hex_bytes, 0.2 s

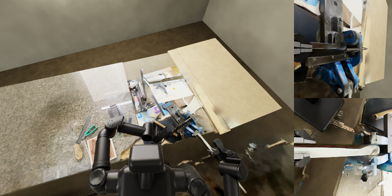R 479 1082 120, -23 91 35, 84 0 55, 19. L 211 1080 288, 68 60 43, 54 0 -84, 2. Camera 1181, -1 88 48, 100 1 0

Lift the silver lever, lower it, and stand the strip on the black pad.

8748047117EE65680BFFF800800800800800800FFF
